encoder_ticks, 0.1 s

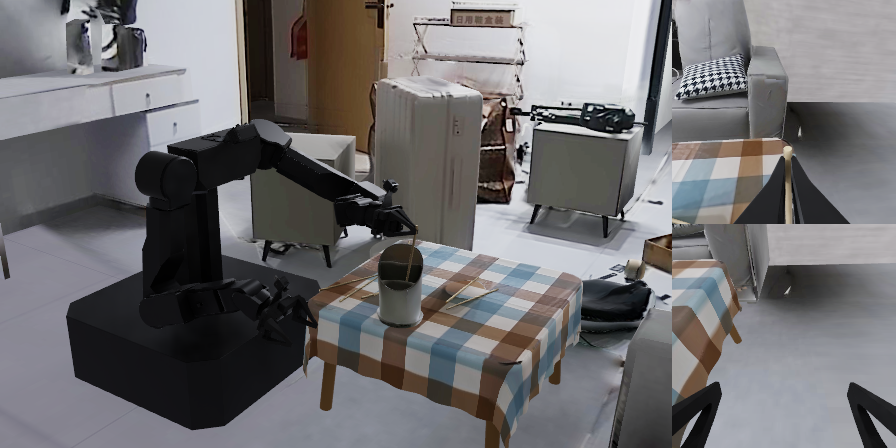R joints 2 4 -2 -113 -6 -1 42, 554 -228 40, 93 0 -36, -1 -100 -3, 99. L joints 60 -20 -69 101 50 62 -23, 704 45 244, 98 -18 -8, -17 -98 10, 4. Torso joints 319. Base. Camera 1408 -1407 845, -51 79 -34, 84 54 0
2071,2094,2026,761,1983,2036,2526,99,2731,1820,1261,3197,2612,2753,1786,4,319,0,0,2048

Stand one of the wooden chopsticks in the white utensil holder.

2071,2094,2026,761,1983,2036,2526,99,2724,1820,1261,3196,2611,2752,1793,0,319,0,0,2048
